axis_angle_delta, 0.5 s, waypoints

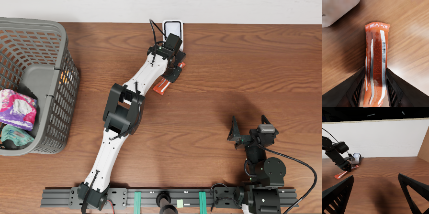R 242 -248 197, 100 4 -5, 4 -100 -1, 94. L 495 -8 15, 21 -19 -96, -56 -83 4, 40. Camera 29 47 902, 34 -2 -94, 0 -100 2

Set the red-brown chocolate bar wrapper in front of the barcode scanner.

right rotation: 0.05 -0.99 -0.12 0.1
left position: 0.5 -0.2 0.3; rotation: -0.25 -0.97 0.03 0.9; gripper: 3.4
